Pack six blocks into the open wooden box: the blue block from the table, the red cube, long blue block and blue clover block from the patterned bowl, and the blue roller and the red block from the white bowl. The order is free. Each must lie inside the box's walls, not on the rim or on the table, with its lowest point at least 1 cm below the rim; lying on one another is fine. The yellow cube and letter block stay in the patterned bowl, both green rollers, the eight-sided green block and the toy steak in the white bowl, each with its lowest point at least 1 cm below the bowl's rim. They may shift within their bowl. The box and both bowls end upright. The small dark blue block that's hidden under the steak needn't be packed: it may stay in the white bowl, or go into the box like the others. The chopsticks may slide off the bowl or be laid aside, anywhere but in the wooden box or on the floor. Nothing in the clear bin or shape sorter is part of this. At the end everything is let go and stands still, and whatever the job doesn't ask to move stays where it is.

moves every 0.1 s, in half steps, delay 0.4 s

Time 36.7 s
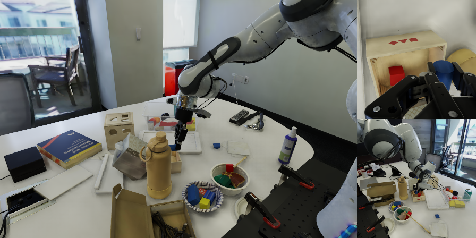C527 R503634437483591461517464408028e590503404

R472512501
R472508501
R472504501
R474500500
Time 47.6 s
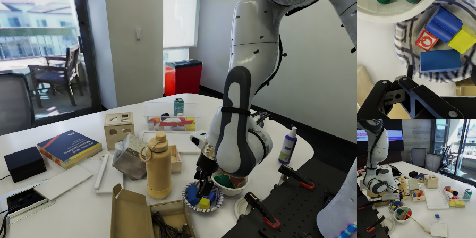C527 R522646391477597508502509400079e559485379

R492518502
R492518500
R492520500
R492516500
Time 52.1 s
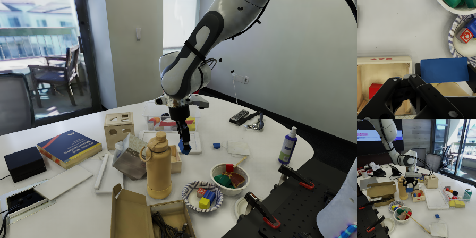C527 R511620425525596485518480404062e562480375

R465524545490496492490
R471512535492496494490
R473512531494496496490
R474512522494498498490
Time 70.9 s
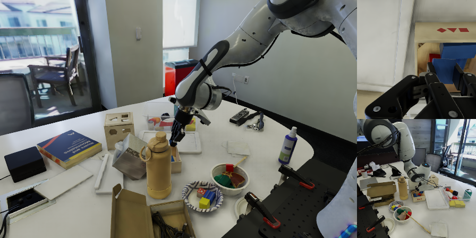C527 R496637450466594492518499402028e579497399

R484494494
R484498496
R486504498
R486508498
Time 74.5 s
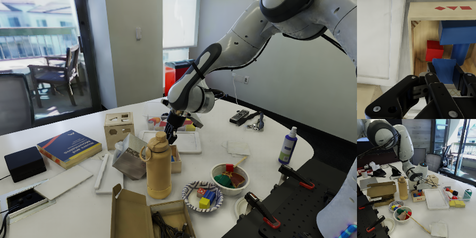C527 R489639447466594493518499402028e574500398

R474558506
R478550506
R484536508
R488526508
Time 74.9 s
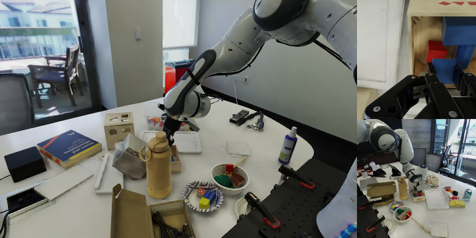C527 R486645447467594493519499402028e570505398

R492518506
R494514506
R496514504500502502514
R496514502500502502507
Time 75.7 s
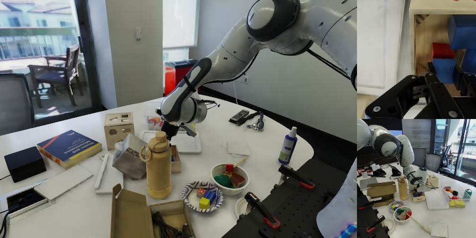C527 R483650447466594493519499402034e568510399

R520482488
R541450473
R555424471
R563402471496504500500
R571398459490514496500
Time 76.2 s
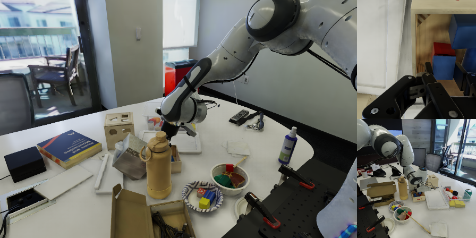C527 R483649448466594494519500402034e569508399

R577404447486526494500
R575426433482538490500
R571444427478544488500
R563458429478548486500
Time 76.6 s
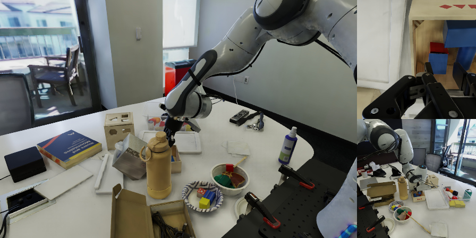C527 R489639448465594495516501401034e573500397

R561470437478552484500
R559476441480554484500
R553478441480554482500
R551480441482554482507
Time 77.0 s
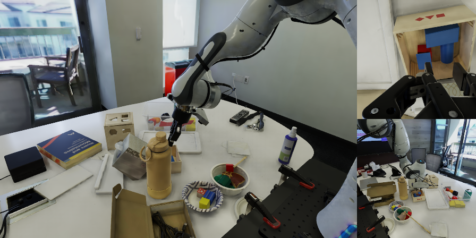C527 R497630442468594495496493400034e576488392

R549480441482552482507
R549482439482554484506
R549484439482554484500
R551488439482554484500
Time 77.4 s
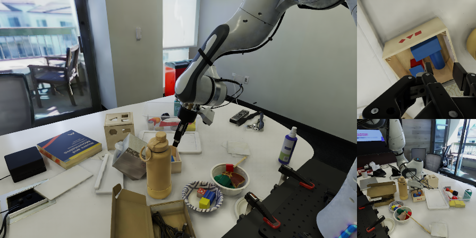C527 R504627436472596495470486406036e575481386

R549490439484554484500
R547490437484554484506
R547492435484554484506
R545494433486554484505
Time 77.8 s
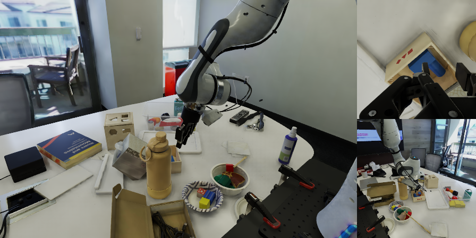C527 R509626430477597495445483418042e573476380

R545494433486556484500
R545496433486556484500
R543498433488556484500
R543500433488556484506
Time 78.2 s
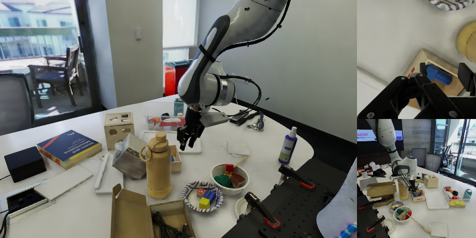C527 R514625424482598495424483437048e571472375

R543502431488556484506
R543502431490556484505
R541504431490556484500
R541504431492556484500
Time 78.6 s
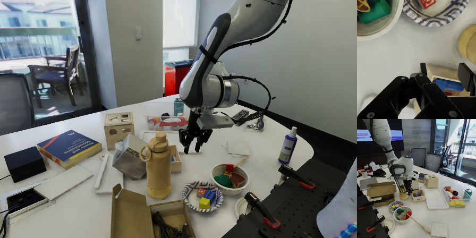C527 R518625417487599495409486461049e569469369

R539506431492556486500
R537508431494556486500
R537510431494556486500
R535514433496556484500
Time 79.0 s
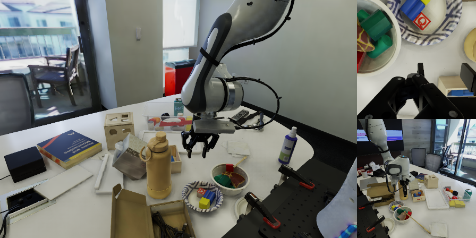C527 R522625410492600494401491488054e567467364

R533518433498556484500
R531526431498554484500
R529536429500552486500
R525546438500544486500
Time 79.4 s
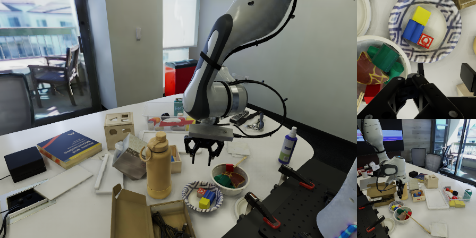C527 R526627402497600493401498516054e564466359

R523556450500536488500
R519550466500526490500
R518552478500518492500
R512550482498512494500
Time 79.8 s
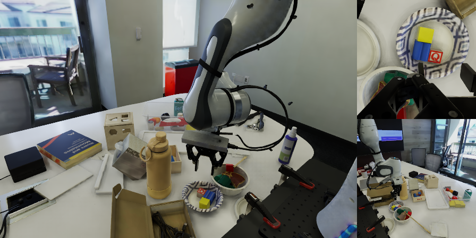C527 R528629393500600493409503541054e561466355

R508548482498510496500
R504540486496506496500
R502538488496506498500
R500538492496504498500
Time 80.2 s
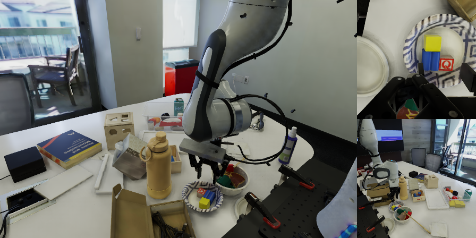C527 R530634389503600494413506550054e557469354

R500538492
R502536490
R502538490
R502538490
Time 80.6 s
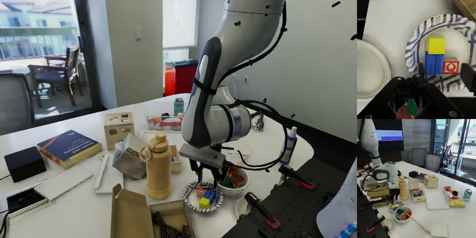C527 R530637389504600494414506551054e555471355

R502534490
R502528490
R502524490
R502520490
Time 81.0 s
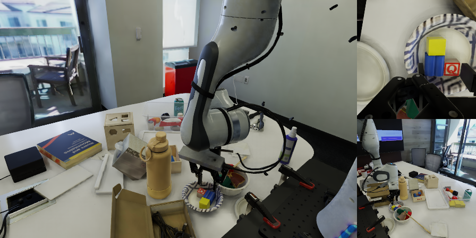C527 R530639389504600495415506552054e554473356

R502520490
R502518490
R502520490
R502520490
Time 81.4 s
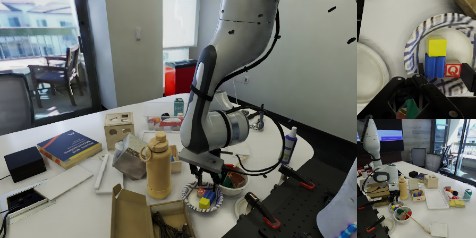C527 R530641389504600495415506552054e553474357

R502532490496502498493
R502542488496502498493
R502548488496502496495
R502550488496502496500
R502548488496502496500
R502546488
R500540486
R500540486
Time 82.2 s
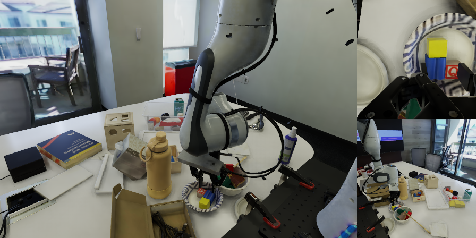C527 R530643389505600495415507552047e551476358

R500538486
R502534486
R502530488496502498500
R502524488
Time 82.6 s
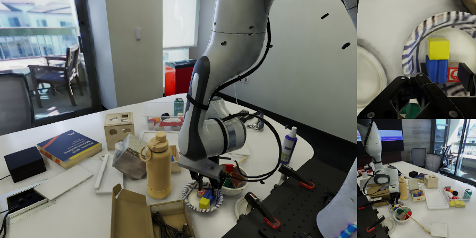C527 R530646389506600495415508552047e549479359

R500522488
R502520488
R502520486494502498500
R504520486494502498500
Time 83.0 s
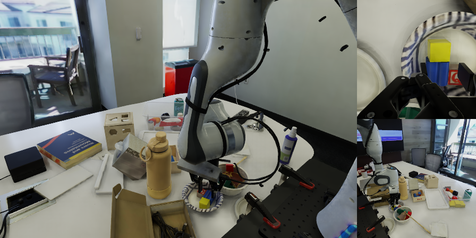C527 R530648389507600495415508553047e548480359

R504520486494502498500
R504530484
R506538484496500498500
R506546484
R506548484
R504542484
R504540486
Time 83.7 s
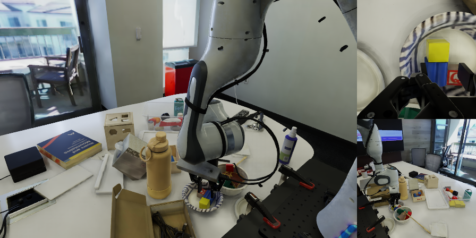C527 R530649389507600495415508552047e547481360

R504538488
R502534488
R506530492
R508528496
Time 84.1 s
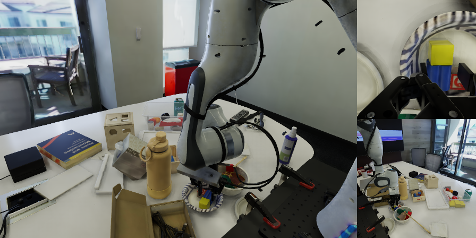C527 R531652388508600496415508552047e546484361

R508526498
R508526496
R508526494
R508526492
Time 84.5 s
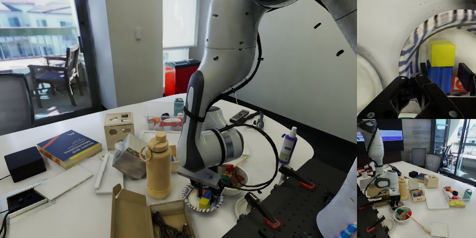C527 R531653389508600496415508553047e545485362

R508526492
R508526492
R508524492
R508524492
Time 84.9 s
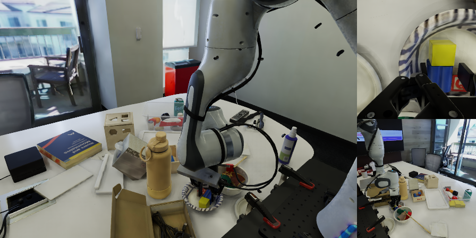C527 R531653389507600496416508553047e546485363

R508524492
R508512492
R506500494
R506494494
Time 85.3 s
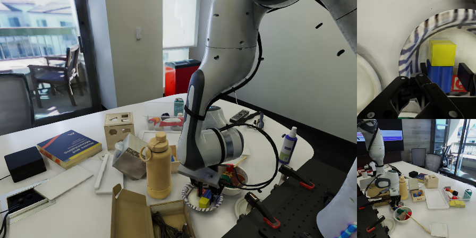C527 R531653389507600496415508553047e546485363

R504486496
R502486490
R500484484
R498486476494498498500
R497488470494498498500
R499490472494500498500
R504492476494502498500
R506492478494502498500
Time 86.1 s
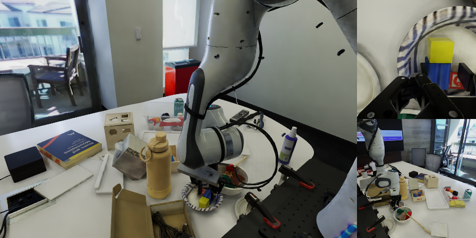C527 R530653390506600496415507553047e546485363

R508492480494502498500
R508492480494502498500
R508492480494502498500
R508492480494502498500
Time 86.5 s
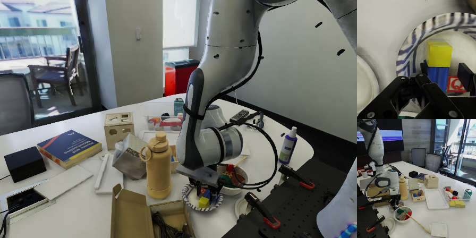C527 R529652389506600496415507552047e546484362

R508492480494502498500
R506490482
R504492486
R502492492
R500496494
R500498494
R500498496
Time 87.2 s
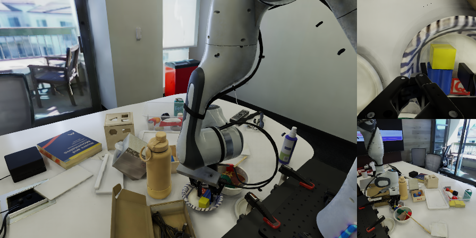C527 R530652388507600494415509552047e546484362

R500498496
R500498496
R500500496
R500500496
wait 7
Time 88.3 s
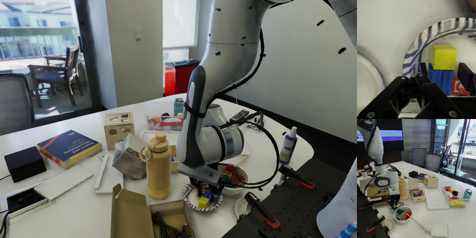C527 R530651387507600494415509552047e547483361

hold
R500506500500502500500
R500512500502504498500
R500514500
R500518500
R502524502
R502528504502502498500
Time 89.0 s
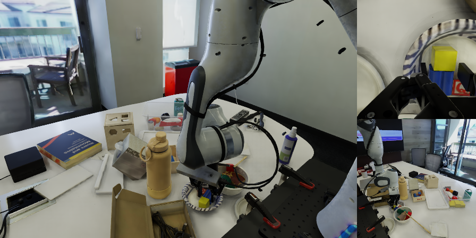C527 R530651387507600494416509553047e546483361

R502532504
R500536506
R498534506
R494532508
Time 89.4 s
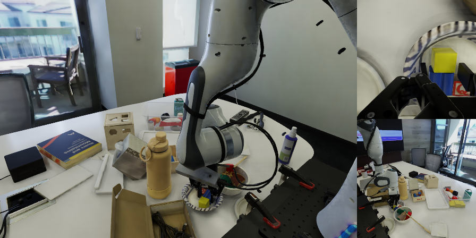C527 R530652386507600494416510554047e546484361

R492528510
R494526508
R494524508
R494524508
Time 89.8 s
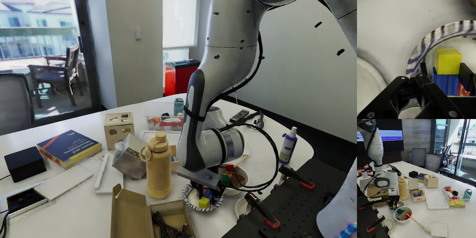C527 R531653386508599493417511554047e545485361

R492522508
R492522508
R492522508
R492522508
R492522508
R494520508
R496516506
R498510506
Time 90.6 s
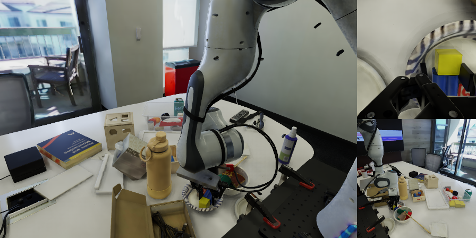C527 R531654386509599493417511554047e545486362

R498504504
R498500504
R498498502
hold
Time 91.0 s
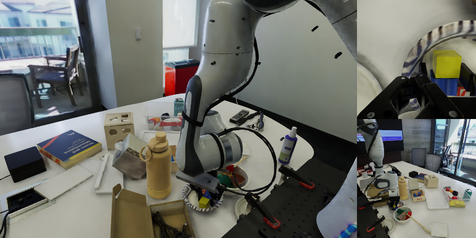C527 R531657386509599495417510554047e544488362

hold
hold
R502498506
R506498512
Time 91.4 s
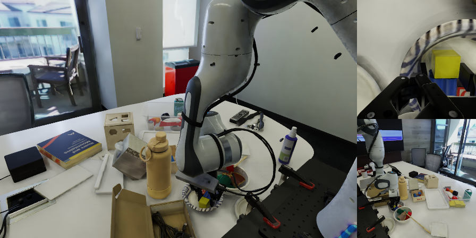C527 R530657387508600495417510555047e544488363

R506498512
R508498514
R510498514
R508498512
R506498508
R504498506
R502498504
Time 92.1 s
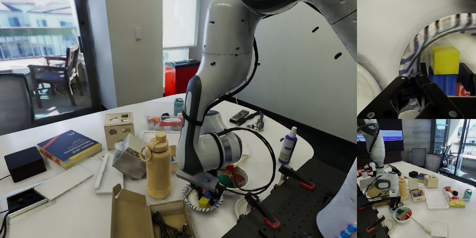C527 R531657388508600495418510557047e544488364

R502498504
R502498504
R502498504
hold
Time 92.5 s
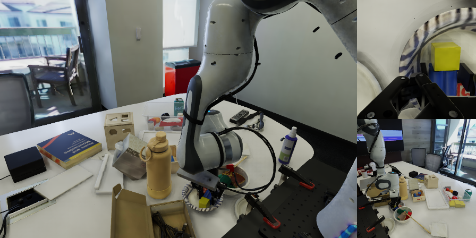C527 R532657389508600495418510556047e545488365

R502498502500500500460
R502500500500500500460
R502500500500500500460
R500500500500500500464
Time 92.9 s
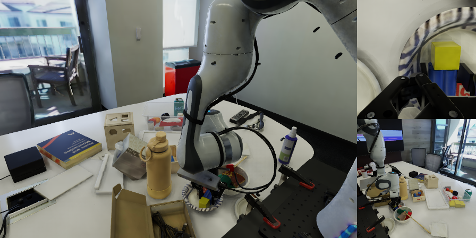C527 R532657389508600495417509555047e545488365

R500500500500500500465
R500500500500500500465
R502478498
R504458498
